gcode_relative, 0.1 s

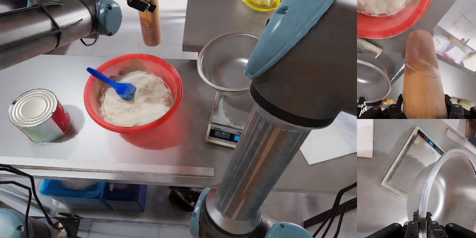R 583 -330 219, -14 42 -89, -28 85 45, 12. L 649 48 325, 38 -64 -67, 86 50 1, 59. Camera -46 -83 781, 53 3 -85, 5 -100 -1

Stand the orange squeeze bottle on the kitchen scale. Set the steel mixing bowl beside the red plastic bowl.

T1 G91 G1 X7.3 Y9.2 Z3.2 A-0.9 B-0.7 C-0.1 S0.1
T2 G91 G1 X-0.1 Y-0.1 Z-0.4 A0.0 B0.0 C0.0 S19.0
